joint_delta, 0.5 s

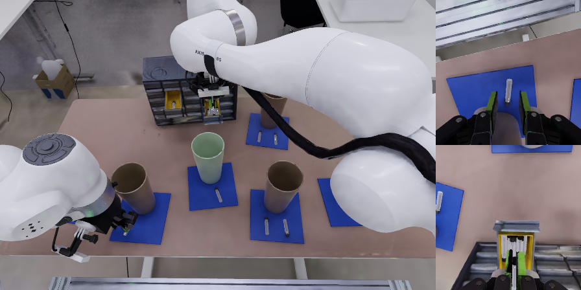R joints 47 36 -14 -67 8 102 -150, 579 33 158, 0 0 -100, -9 100 0, 8. L joints -48 -50 22 -173 20 124 149, 231 270 59, 0 0 -100, 24 97 0, 27. Camera -2 1 717, 60 2 -80, 0 -100 -2

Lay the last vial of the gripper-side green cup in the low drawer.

R501505504458500549498495 L411544645479638569417497
